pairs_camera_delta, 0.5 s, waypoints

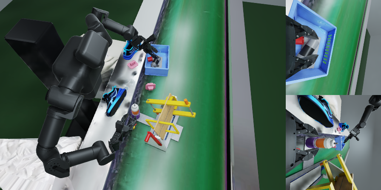R -75 151 1208, 35 -59 73, 93 29 -21, 51. L 128 -352 1513, 70 30 65, 11 85 -51, 65. Camera 1197, -1 -52 -86

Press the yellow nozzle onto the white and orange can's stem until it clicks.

R: position x=+0 y=+117 z=+16 rotation rx=-3.3 ry=-9.2 rz=-12.0 grip=-12 | L: position x=+0 y=+0 z=+0 rotation rx=+0.1 ry=+0.1 rz=+0.0 grip=+1
